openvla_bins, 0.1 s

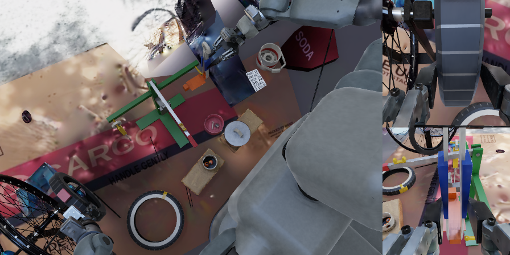R 57 -231 1051, -73 60 33, -56 -80 22, 26. L -382 290 1033, -42 -14 90, 65 -74 19, 44. Camera 1365, 0 -25 -97

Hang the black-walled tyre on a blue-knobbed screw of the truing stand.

128 128 128 128 128 128 34 128 128 128 128 128 128 50
